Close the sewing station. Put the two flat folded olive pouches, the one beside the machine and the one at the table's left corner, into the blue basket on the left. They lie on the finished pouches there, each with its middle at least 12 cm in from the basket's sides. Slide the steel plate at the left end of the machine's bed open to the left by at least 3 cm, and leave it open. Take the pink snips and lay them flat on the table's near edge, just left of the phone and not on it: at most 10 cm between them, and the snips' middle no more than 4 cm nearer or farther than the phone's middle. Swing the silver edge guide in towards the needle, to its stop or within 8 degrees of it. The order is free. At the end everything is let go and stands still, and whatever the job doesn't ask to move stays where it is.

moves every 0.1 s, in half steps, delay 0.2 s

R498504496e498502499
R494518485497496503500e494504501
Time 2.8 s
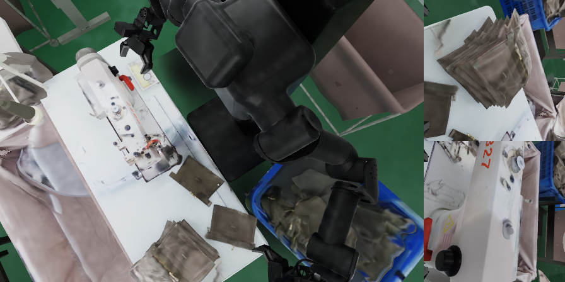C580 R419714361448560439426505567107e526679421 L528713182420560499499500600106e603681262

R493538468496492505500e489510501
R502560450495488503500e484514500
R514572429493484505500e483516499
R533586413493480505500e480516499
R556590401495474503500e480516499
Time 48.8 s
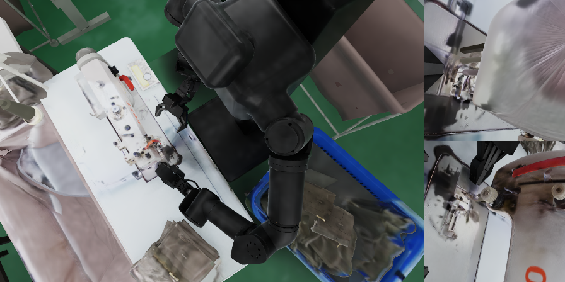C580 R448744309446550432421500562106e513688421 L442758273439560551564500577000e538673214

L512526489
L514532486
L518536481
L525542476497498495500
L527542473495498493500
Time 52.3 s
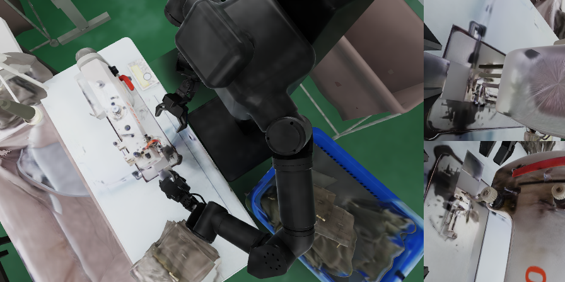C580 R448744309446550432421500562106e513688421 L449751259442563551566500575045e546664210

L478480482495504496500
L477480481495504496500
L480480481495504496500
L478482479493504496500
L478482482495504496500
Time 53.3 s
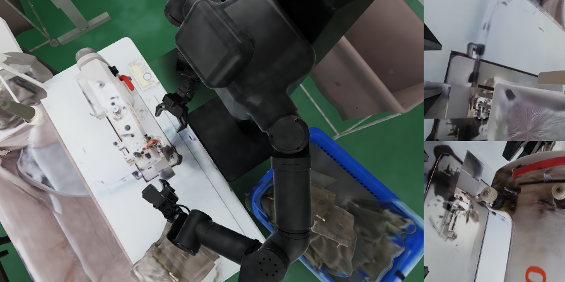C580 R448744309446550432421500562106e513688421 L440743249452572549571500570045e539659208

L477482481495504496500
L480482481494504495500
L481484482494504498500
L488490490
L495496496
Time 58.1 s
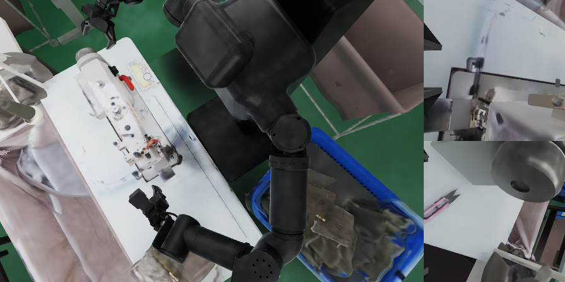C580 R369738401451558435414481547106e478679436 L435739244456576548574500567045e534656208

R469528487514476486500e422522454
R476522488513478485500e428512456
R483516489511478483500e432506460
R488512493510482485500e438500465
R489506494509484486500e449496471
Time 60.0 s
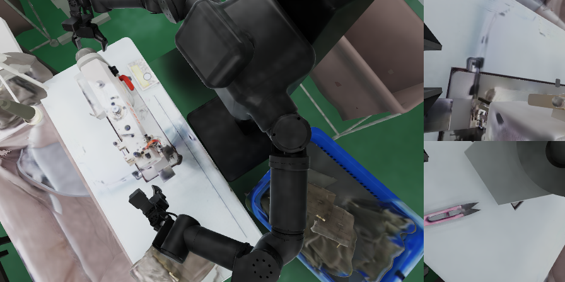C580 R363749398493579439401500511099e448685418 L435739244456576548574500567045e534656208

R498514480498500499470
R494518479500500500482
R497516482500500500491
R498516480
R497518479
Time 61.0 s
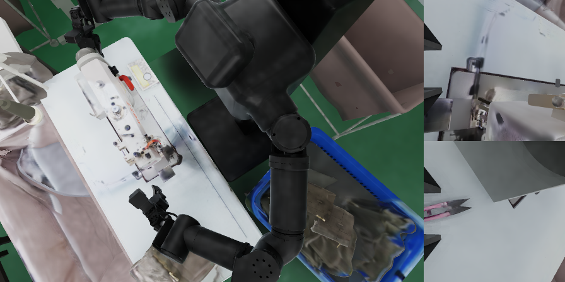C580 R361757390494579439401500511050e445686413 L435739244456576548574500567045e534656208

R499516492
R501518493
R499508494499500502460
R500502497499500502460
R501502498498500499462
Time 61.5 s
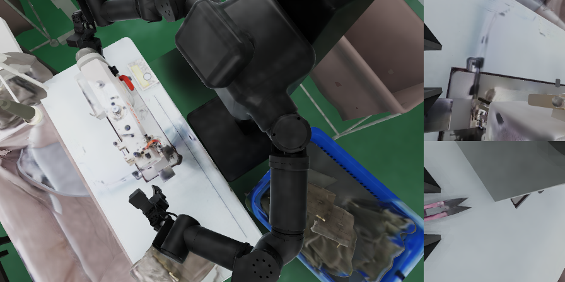C580 R361760389494579439401500510044e443686411 L435739244456576548574500567045e534656208

R503504500500500497480
R503506500501500498482
R503506500500500500483
R503504500500500500483
R505494504
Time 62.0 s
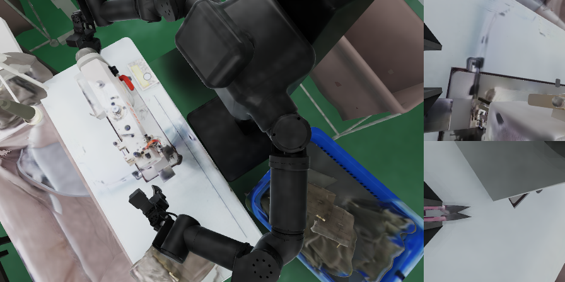C580 R361760389493579439400500510018e443686411 L435739244456576548574500567045e534656208

R506482508
R505472509
R501468511
R501468511
R499480507
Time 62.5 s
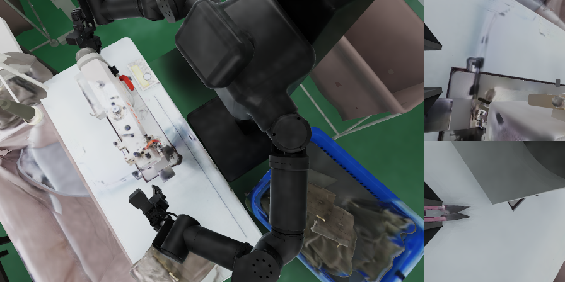C580 R362756390494579439400500510018e445687413 L435739244456576548574500567045e534656208

R497490503
R499496502
R499496502
R497496500
R497494500
R497496500
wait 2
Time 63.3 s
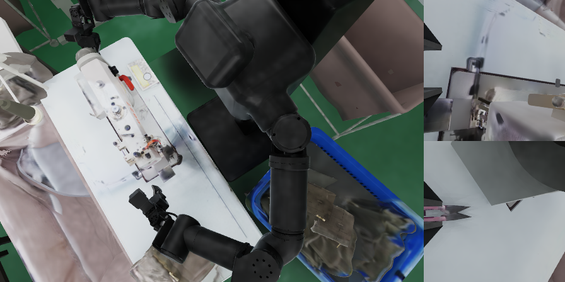C580 R362754391494579439400500510018e447687415 L435739244456576548574500567045e534656208

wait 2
R502500504e505500504
R510502513502502501490e513500513
R520504527505502504490e528498526
R531504538506500505490e539496537
R540502546506498505490e546490545
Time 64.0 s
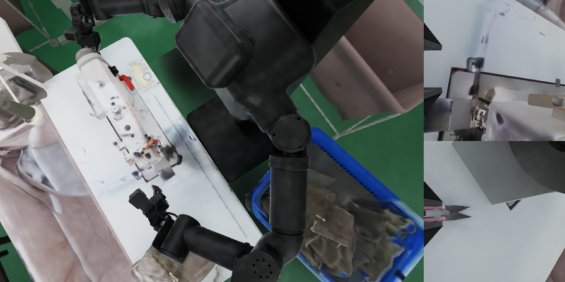C580 R363753393492579439401498511018e450686418 L435739244456576548574500567045e534656208

R552500548508496506490e554482554
R558496545508496506490e560474560
R566492539507492504490e561464561
R572490528507490504490e557454560
R578486515506488502490e555444559
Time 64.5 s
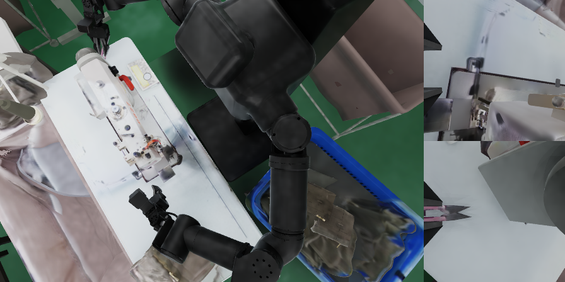C580 R373752402488581442401492509018e461682429 L435739244456576548574500567045e534656208

R585486500504486498490e549438553
R586486490502484494490e540436546
R589486480501484493490e532434539
R588488472499486492490e525434533
R586490467496486489490e517438527
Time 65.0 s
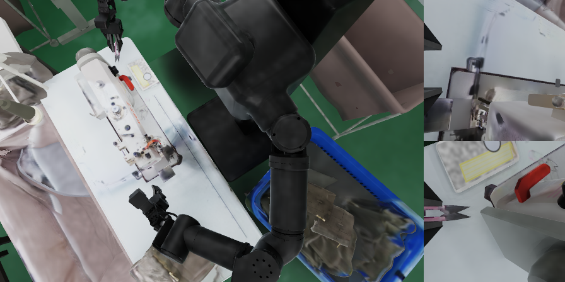C580 R391747402494581442400491498018e472668441 L435739244456576548574500567045e534656208

R579492470496488489490e509446520
R568494473498490490490e507456514
R555496478496492492490e505468509
R531498487497496495490e501482506
R514500496e500492503
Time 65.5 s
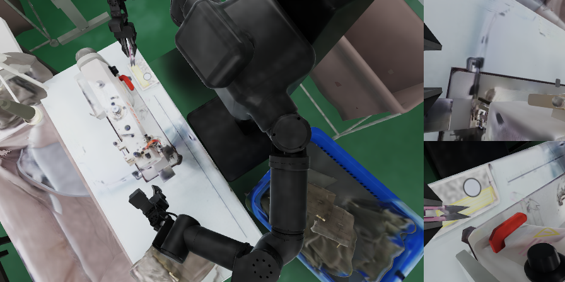C580 R409744394506579439401498489018e476655447 L435739244456576548574500567045e534656208

R504500498
hold
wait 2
R508508484e500502500
R526524444500498497490e495514496
R555544392501496493490e492528491
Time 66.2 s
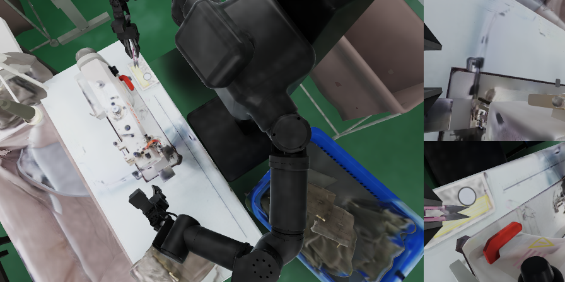C580 R412744392507579438401499488018e475655447 L435739244456576548574500567045e534656208

R578546349498492493490e486538486
R596534330498490496490e483542483
R602518335498488499490e481540482
R598500355497488503490e481536482
R580490390498490506490e483528486
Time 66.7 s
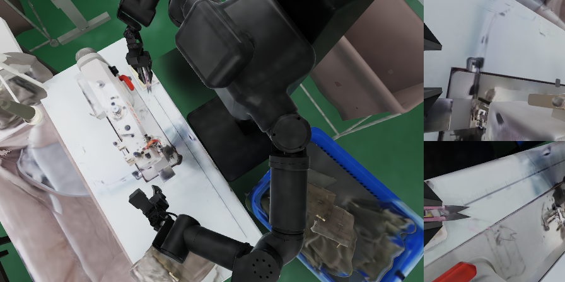C580 R431754359512579440401503484018e473661445 L435739244456576548574500567045e534656208

R553488432497492503490e489516491
R521492471e495508496
R504498493
hold
hold
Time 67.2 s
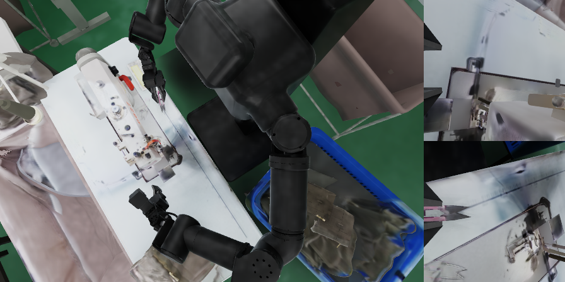C580 R441752344513579440402500479018e470666442 L435739244456576548574500567045e534656208

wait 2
R498512496
R493520489
R490526487
R490524487
R493526489
R495528491
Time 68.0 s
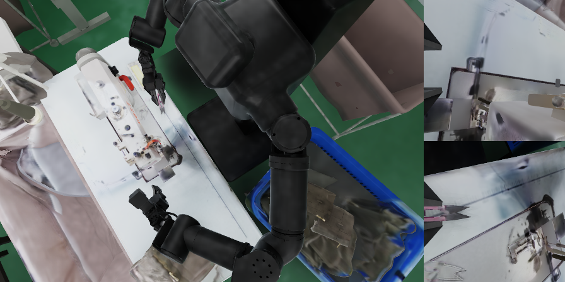C580 R440756342513579440402500479018e469669440 L435739244456576548574500567045e534656208

R497518495
R497506497500500500524
R499504502500502500524
R500504503500502500520
R500502503500500500506
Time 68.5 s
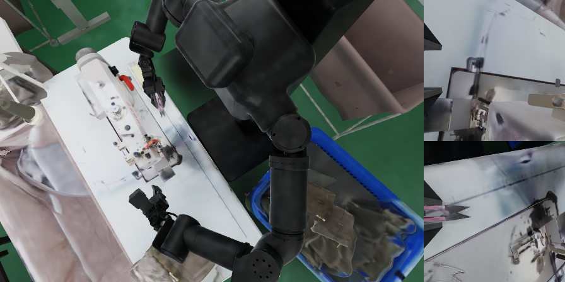C580 R439760340513579440402500479035e469673438 L435739244456576548574500567045e534656208

hold
hold
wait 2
R500488503
R499476504
R499470502
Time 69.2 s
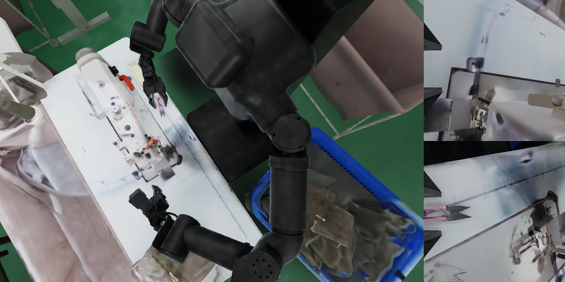C580 R439760340513579440402500479040e469672439 L435739244456576548574500567045e534656208

R499470502
R502474501
R501476506
R501474508
R500472510
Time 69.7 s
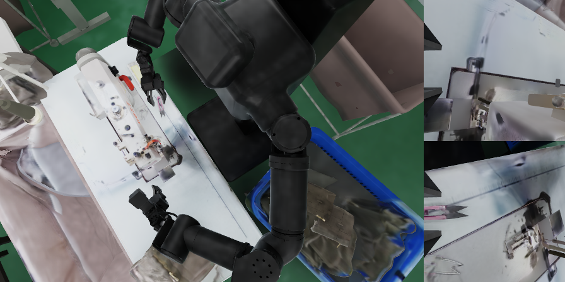C580 R439753341513579440402500479040e468668441 L435739244456576548574500567045e534656208

R500470510
R500470510
R499472507
R500486503
R502496501
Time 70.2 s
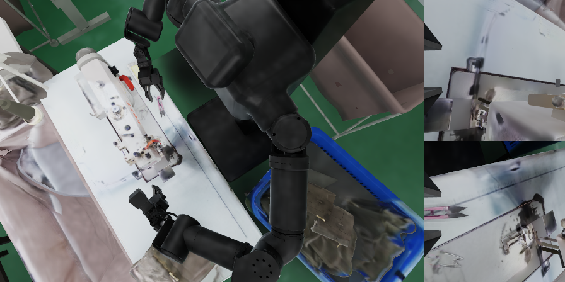C580 R438747344513579440402500479040e469664443 L435739244456576548574500567045e534656208

hold
hold
hold
hold
hold
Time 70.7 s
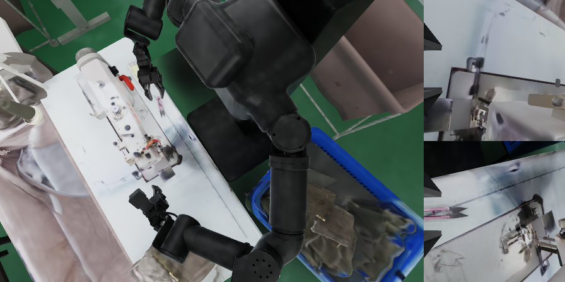C580 R439746344513579440402500479040e470663444 L435739244456576548574500567045e534656208

hold
hold
hold
hold
hold
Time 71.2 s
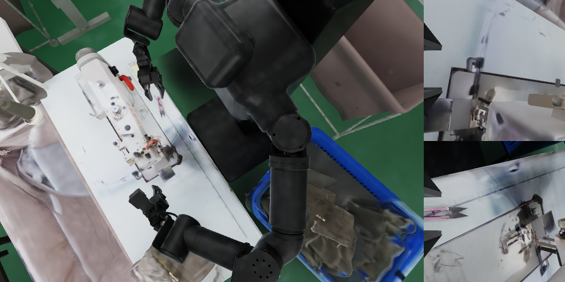C580 R439745344513579440402500479040e470663444 L435739244456576548574500567045e534656208

hold
hold
hold
hold
hold
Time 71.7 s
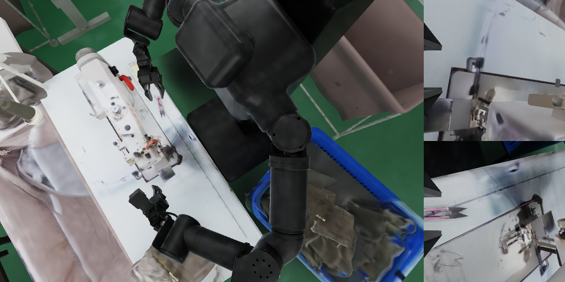C580 R439745344513579440402500479040e470663444 L435739244456576548574500567045e534656208

done
